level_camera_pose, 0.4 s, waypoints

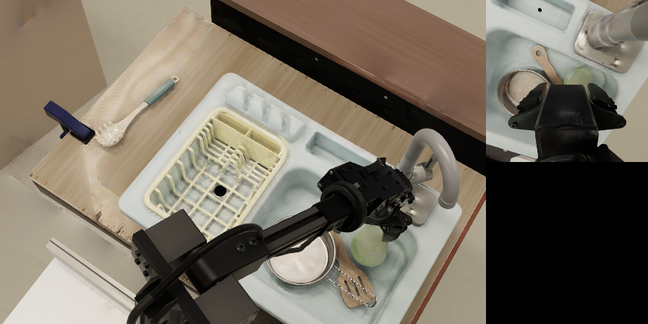R 155 760 269, 2 100 7, 98 0 -19, 55. Camera 868, 0 90 43, 100 0 0
R539690317502600507598500481055

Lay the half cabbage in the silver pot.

R544693314502600508599499484056
